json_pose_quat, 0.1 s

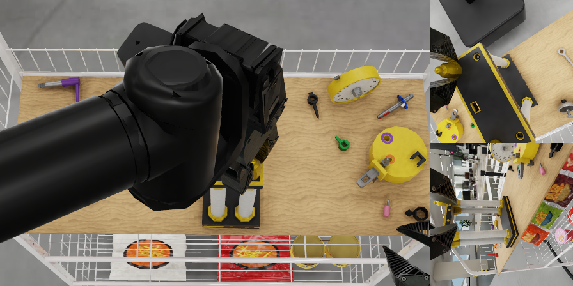R 425 -196 188, 60 72 -34, -77 64 1, 28. L 501 -11 245, -7 -13 -99, 86 -52 1, 21. Camera 238 30 1025, 35 0 -94, 1 -100 0
{"right": {"position": [0.425, -0.196, 0.188], "rotation": [0.518, -0.345, 0.743, 0.245], "gripper": 0.028}, "left": {"position": [0.501, -0.011, 0.245], "rotation": [0.040, 0.869, 0.489, -0.060], "gripper": 0.021}}

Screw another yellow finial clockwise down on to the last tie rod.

{"left": {"position": [0.501, -0.010, 0.243], "rotation": [0.037, 0.892, 0.447, -0.063], "gripper": 0.000}}
